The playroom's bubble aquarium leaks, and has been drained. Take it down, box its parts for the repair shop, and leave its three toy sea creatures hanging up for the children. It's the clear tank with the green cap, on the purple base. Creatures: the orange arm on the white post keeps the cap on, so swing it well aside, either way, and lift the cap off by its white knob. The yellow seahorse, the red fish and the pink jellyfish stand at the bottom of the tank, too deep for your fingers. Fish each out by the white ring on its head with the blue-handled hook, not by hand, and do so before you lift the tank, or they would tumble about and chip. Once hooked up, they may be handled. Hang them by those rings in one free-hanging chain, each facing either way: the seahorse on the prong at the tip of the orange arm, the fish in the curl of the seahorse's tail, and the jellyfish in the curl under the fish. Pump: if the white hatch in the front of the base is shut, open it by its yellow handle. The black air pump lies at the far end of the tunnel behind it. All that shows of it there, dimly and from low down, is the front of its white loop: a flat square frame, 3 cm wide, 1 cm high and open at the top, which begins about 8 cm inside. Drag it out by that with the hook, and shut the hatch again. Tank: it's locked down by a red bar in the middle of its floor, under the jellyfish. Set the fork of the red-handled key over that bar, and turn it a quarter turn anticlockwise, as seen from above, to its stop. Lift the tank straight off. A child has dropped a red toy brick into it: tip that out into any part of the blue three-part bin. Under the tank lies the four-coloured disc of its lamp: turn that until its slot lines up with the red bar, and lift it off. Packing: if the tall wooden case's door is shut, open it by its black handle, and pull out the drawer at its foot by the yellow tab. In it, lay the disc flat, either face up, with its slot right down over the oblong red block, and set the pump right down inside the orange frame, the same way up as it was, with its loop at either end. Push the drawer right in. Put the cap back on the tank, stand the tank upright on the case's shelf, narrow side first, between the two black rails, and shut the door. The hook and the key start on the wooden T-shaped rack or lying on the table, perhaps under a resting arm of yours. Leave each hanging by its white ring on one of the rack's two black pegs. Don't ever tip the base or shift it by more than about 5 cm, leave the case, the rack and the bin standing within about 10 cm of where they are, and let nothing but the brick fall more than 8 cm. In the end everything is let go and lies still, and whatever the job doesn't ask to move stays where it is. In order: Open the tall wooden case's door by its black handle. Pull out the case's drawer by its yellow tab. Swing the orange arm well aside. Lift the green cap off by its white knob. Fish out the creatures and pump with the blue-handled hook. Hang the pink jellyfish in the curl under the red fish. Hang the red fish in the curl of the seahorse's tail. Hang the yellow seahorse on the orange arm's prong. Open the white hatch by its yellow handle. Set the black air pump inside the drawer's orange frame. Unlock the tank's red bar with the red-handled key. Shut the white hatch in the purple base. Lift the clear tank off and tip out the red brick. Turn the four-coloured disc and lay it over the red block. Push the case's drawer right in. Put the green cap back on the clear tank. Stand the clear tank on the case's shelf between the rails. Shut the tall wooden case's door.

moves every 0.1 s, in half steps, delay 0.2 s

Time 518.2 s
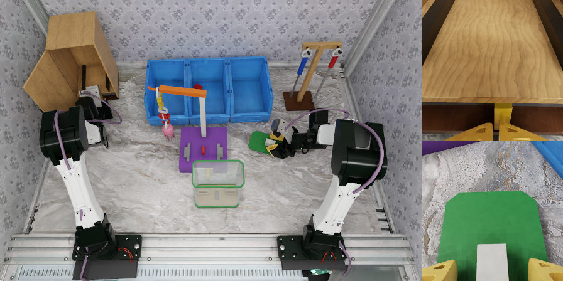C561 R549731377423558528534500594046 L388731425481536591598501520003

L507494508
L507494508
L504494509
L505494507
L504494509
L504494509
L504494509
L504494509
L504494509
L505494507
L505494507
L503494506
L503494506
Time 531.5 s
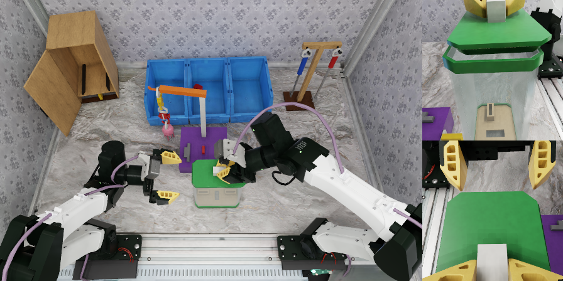C561 R502681327419558499499501600018 L477693328599511499499503400093

R497518510 L495516497492496502500
R500524509 L495516497494496503500
R501526507 L495516497494496503500
R503518504499502497500 L495516497492496502500
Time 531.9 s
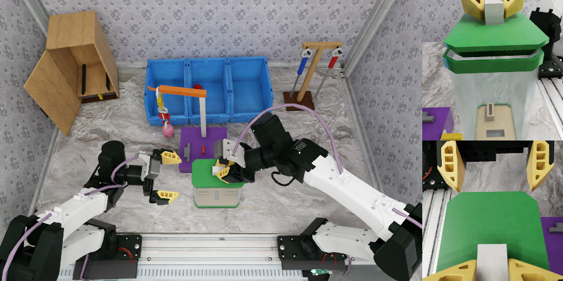C561 R501681327418557500499500600018 L477693328599511499499503400093

R503510502 L495516497492496502500
R502506501 L495516497492496502500
R502506501 L495516497494496503500
R502506501 L495516497494496503500
